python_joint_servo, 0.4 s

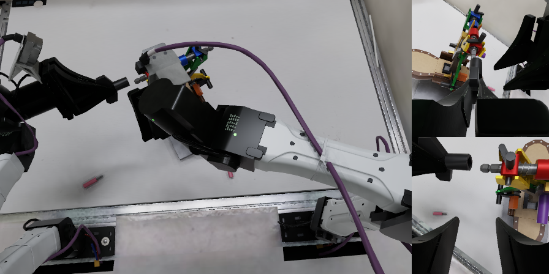R joints 65 86 78 -24 22 29, 232 70 247, 68 54 -50, 50 -84 -23, 50. L joints 3 67 37 32 72 -32, 276 152 268, 36 -93 2, -82 -31 48, 9. Camera -30 -28 804, 33 -1 -94, -7 -100 -1
right.servo_j([1.127, 1.508, 1.360, -0.427, 0.391, 0.509])
right.gripper.move(0.050)
left.servo_j([0.057, 1.163, 0.652, 0.564, 1.251, -0.558])
left.gripper.move(0.009)

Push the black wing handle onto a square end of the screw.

right.servo_j([1.127, 1.508, 1.360, -0.423, 0.387, 0.507])
right.gripper.move(0.051)
left.servo_j([0.047, 1.161, 0.596, 0.523, 1.232, -0.545])
left.gripper.move(0.000)
